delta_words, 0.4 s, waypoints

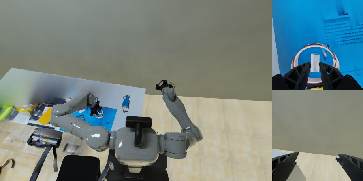R 254 1038 755, -2 57 82, 100 0 3, 79. L -333 1237 564, 17 98 -5, -31 0 -95, 16. Camera 1265, 1 83 55, 100 -2 0

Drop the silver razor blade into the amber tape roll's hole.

R up 1 open 1 L left 1 down 1 near 1 tipaway 0 open 11
